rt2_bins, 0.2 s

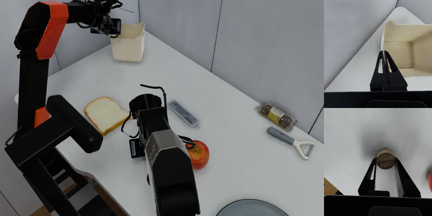R 234 67 24, 16 26 -95, 85 -53 -1, 31. L 451 518 115, 55 43 -72, 64 -76 3, 2. Camera -99 -341 813, 46 49 -75, 73 -68 0

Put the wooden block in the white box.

0 129 129 144 135 130 106 255 118 106 145 136 123 121 255
